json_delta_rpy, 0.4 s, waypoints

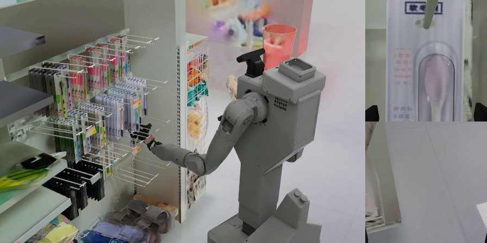R 604 -301 424, 78 -9 -62, 1 -99 15, 89. L 801 299 593, 86 25 44, 28 -96 0, 73. Base. Camera -1317 1732 1953, 67 -58 -46, -66 -75 0

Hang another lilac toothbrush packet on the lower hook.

{"right": {"position": {"x": 0.0, "y": 0.1, "z": 0.0}}, "left": {"position": {"x": -10.5, "y": -5.0, "z": 8.9}, "rotation": {"roll": -0.1, "pitch": -1.1, "yaw": -0.4}, "grip": 0.82}, "base": {"forward": -0.1, "left": 0.0, "turn_left": 0.0}}
